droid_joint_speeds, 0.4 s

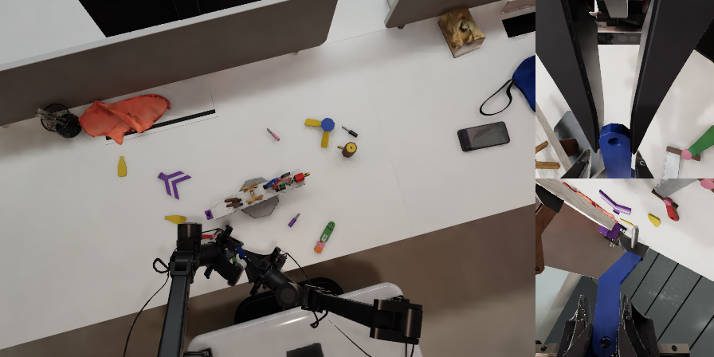R joints 65 102 44 44 27 154, 272 97 140, 77 59 -24, -62 60 -50, 17. L joints -15 95 73 -56 40 124, 297 111 132, -4 -67 -74, -62 60 -50, 30. Camera 277 27 1353, 16 -4 -99, -26 -97 0

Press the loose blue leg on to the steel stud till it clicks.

[0.00, 0.00, 0.00, 0.00, 0.00, 0.00, 1.00, 0.00, 0.00, -0.01, 0.01, 0.00, 0.00, 0.65]
